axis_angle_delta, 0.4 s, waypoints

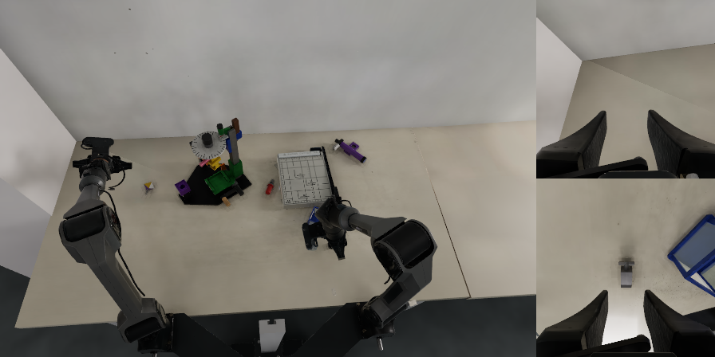R 227 -235 24, 2 -26 -97, 100 7 0, 36. L 514 505 114, 67 29 -69, 10 -95 -30, 42. Camera -130 5 992, 53 -3 -85, -6 -100 0

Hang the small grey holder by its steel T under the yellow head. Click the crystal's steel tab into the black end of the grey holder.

right position: 0.0 0.0 0.0; gripper: 3.5
left position: -2.9 -2.3 -7.5; rotation: -0.70 0.66 -0.26 24.1; gripper: 4.3
